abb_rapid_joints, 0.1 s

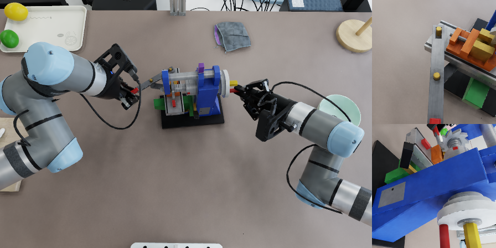R joints 32 -72 79 1 81 317, 550 -184 139, 65 64 -41, 50 5 87, 13. L joints -39 -122 -88 -126 -110 -17, 545 134 120, 25 -35 -90, -82 -58 0, 32. Camera 211 -16 774, 34 -2 -94, 0 -100 1
T_ROB_R: MoveAbsJ [32.2,-72.2,79.3,0.5,81.2,317.0], vmax, fine, tool0;
T_ROB_R: g_MoveTo 12.8;
T_ROB_L: MoveAbsJ [-39.3,-122.2,-88.3,-125.6,-110.0,-17.5], vmax, fine, tool0;
T_ROB_L: g_MoveTo 32.0;

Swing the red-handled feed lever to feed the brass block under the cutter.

T_ROB_R: g_MoveTo 0.1;
T_ROB_L: MoveAbsJ [-39.2,-122.2,-88.5,-125.6,-109.9,-17.4], vmax, fine, tool0;
T_ROB_L: g_MoveTo 31.8;
